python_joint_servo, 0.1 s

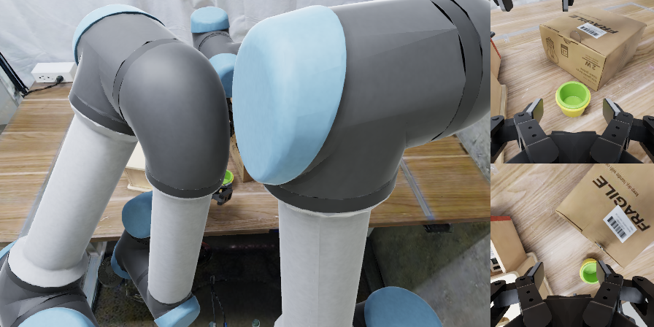R joints -166 -73 102 -119 -90 46, 522 15 150, 0 0 -100, -53 -85 0, 64. L joints -236 -50 156 -248 -71 -14, 412 30 66, 70 -43 -58, -53 -85 0, 72. Camera -109 -6 736, 65 -5 -76, -7 -100 1
right.servo_j([-2.899, -1.268, 1.773, -2.076, -1.575, 0.804])
right.gripper.move(0.064)
left.servo_j([-4.113, -0.875, 2.716, -4.326, -1.233, -0.250])
left.gripper.move(0.072)

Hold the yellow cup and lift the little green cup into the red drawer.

right.servo_j([-2.881, -1.306, 1.864, -2.128, -1.575, 0.820])
left.servo_j([-4.088, -0.762, 2.651, -4.378, -1.253, -0.234])
